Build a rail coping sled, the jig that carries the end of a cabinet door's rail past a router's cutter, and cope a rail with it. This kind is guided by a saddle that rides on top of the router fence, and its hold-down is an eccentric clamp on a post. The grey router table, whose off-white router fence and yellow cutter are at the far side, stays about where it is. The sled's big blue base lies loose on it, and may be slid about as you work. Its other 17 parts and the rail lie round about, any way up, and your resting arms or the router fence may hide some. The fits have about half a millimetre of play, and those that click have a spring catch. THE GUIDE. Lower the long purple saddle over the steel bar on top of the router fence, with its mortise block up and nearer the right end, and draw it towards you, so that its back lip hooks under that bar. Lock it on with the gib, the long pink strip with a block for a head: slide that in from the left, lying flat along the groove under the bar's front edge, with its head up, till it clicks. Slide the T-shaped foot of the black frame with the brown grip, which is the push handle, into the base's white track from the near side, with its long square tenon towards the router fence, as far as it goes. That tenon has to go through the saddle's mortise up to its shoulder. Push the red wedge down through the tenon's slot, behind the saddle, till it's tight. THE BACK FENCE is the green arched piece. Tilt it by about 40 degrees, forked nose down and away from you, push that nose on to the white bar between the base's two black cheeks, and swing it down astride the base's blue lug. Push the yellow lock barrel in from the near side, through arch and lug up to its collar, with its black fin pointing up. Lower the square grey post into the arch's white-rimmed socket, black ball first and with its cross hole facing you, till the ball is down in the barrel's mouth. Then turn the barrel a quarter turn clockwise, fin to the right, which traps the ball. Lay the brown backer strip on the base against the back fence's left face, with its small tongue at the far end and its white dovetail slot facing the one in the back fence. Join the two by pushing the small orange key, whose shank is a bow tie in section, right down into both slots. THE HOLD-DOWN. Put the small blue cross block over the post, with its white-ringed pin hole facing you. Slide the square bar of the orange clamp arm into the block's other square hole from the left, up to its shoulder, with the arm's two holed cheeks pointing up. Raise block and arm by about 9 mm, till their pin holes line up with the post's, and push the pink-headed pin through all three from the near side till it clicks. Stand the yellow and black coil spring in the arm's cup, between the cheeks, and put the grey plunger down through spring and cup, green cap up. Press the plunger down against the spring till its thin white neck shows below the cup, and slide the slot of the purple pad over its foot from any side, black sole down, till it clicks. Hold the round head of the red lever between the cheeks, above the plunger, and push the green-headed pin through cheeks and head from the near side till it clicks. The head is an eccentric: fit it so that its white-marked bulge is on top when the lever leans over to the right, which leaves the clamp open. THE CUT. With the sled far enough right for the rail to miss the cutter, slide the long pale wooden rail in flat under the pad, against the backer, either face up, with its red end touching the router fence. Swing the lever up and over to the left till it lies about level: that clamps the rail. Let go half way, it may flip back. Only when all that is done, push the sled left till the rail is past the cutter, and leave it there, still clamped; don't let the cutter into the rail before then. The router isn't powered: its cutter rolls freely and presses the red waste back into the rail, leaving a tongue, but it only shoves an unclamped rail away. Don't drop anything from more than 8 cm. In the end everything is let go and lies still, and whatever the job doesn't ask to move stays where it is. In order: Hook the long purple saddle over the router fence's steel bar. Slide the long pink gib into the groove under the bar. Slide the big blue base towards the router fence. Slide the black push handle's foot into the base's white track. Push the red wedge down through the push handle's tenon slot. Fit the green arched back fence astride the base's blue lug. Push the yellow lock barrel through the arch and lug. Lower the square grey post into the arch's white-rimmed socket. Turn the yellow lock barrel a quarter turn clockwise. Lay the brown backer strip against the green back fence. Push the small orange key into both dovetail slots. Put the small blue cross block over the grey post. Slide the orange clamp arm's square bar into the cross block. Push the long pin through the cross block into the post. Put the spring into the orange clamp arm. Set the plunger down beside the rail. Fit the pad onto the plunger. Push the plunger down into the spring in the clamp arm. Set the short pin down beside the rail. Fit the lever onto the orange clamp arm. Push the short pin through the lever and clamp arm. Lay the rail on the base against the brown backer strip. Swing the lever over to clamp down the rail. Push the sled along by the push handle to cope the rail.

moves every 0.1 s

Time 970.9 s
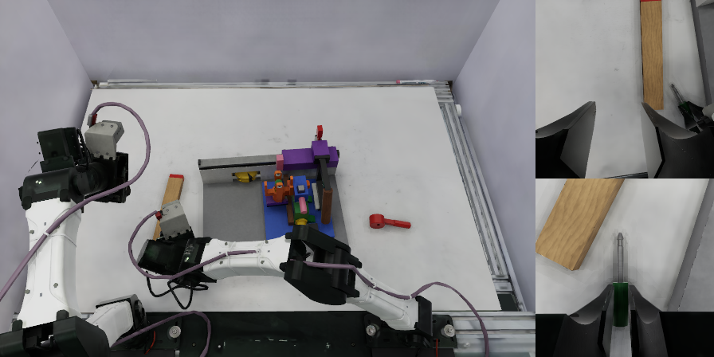C558 R447737342472568568593501537014 L418691360510577563599501483044

R502510502
R502509502
R503508502
R504508501
